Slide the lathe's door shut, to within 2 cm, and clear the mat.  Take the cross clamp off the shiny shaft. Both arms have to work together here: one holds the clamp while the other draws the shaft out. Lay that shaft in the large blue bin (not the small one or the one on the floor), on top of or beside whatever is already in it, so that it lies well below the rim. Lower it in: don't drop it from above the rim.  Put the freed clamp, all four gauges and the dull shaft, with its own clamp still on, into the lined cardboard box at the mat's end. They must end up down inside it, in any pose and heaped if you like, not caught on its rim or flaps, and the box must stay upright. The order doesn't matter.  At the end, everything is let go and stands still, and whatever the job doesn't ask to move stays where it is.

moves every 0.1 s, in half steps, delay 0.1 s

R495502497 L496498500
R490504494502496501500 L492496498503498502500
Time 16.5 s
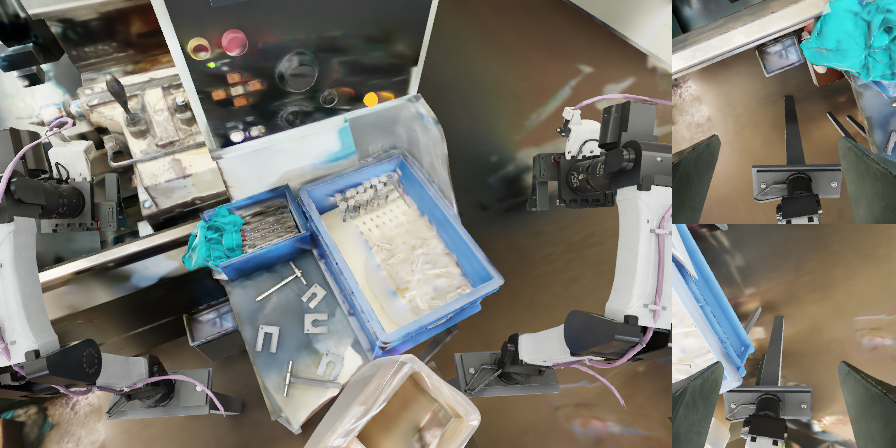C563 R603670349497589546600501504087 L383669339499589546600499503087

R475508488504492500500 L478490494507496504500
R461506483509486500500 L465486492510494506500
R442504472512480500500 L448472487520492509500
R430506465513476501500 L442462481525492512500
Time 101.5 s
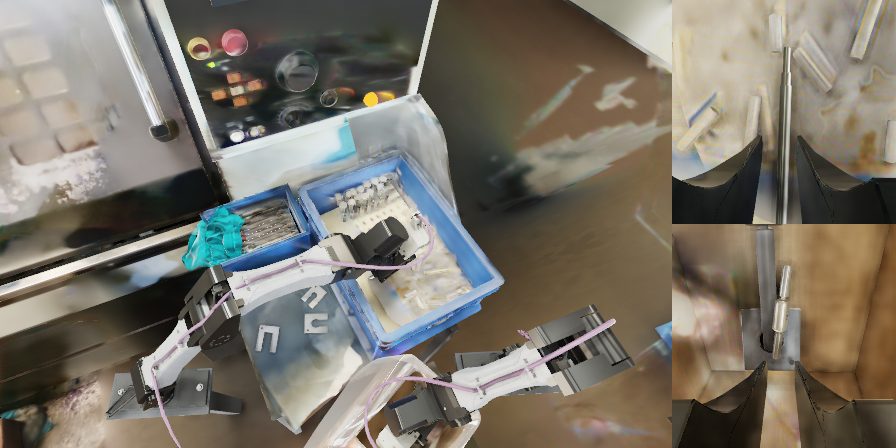C563 R545756258484597483431502572020 L532723338559574532546502411025

R462418486497500510500 L510420499499500493500
R462394486495500513500 L489390491502498488505
R459380486495500513500 L474358490508494482505
R462410486495500513500 L478358494509494480507
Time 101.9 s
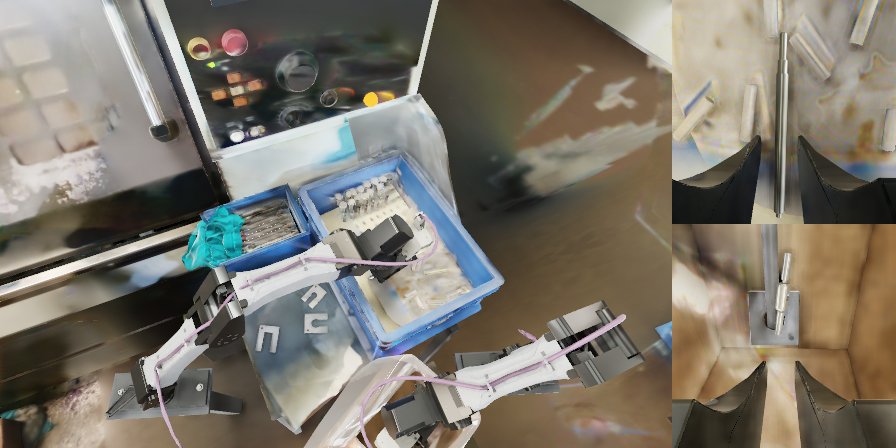C563 R544745258487598484431503572020 L530723337554579529546502411028

R465408492496508516500 L457326490511490476505
R480436498497508510500 L468342496510490474500
R477412501497514514500 L446330490511486476500
R476430498497512514500 L461358496510488478507
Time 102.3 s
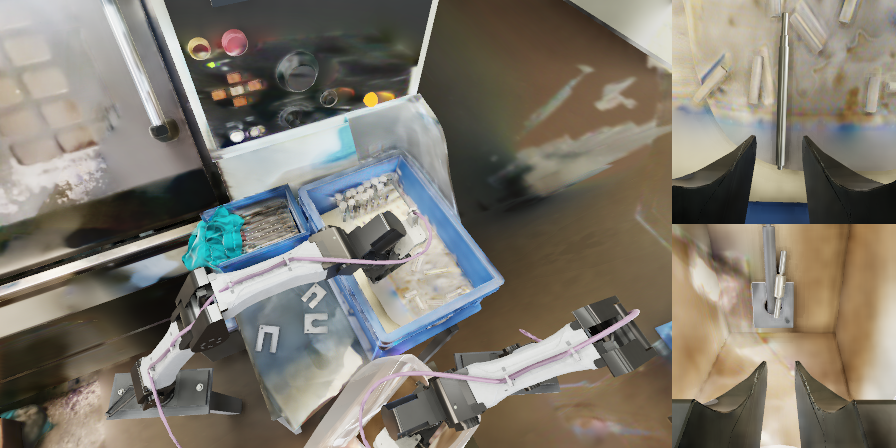C563 R542735258485597483431502573020 L525713334554578530546501411033

R477432503497520517500 L448368491510488478507
R483436514497528517500 L436374487510486478500
R488432518498534515500 L422374484510486478500
R483442514498528515500 L444374494511486476500
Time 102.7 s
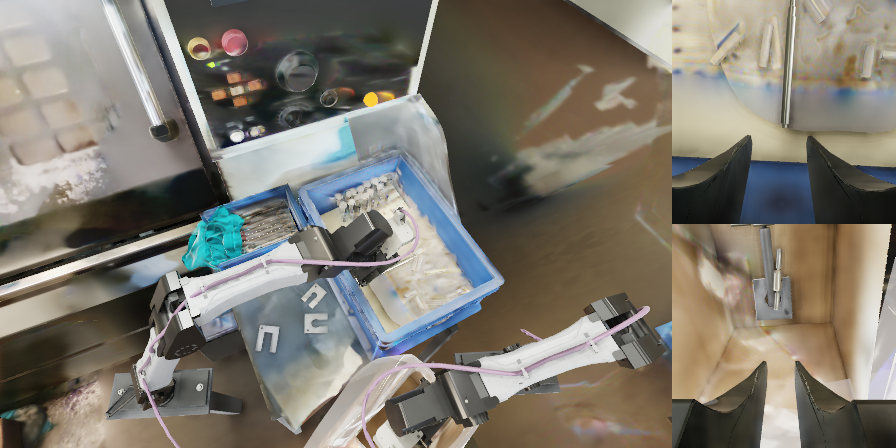C563 R541727259480597483437501578020 L516706331553578532549502413040

R483446514497528517500 L441382495512486475508
R489446519498532515500 L428402490510486478508
R492440523499536518500 L410412484509486480505
R488448516500528516500 L430412490509488480500
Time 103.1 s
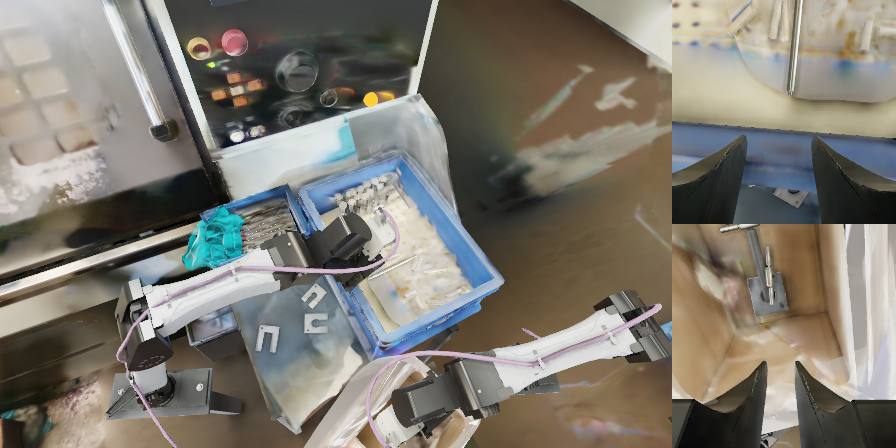C563 R541722261474596485448499585020 L508699328556575535551502414047

R489446524500530516500 L421446490506484485508
R494442531498532515500 L422476496506480485508
R495432538499536518500 L412484497509476484505
R495426541497536521500 L425502504508474486500
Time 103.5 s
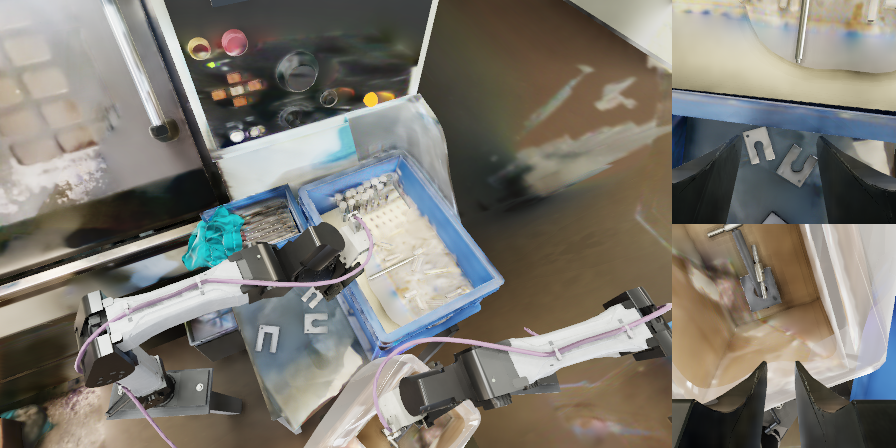C563 R542717265469595489460498591020 L497699324556574538554502416055

R499426547498538520500 L447504516510472483500
R502426549498538520500 L458512522509472480500
R498440536500528516500 L468494521507476483500
R501438539500526516500 L471494523507476483507
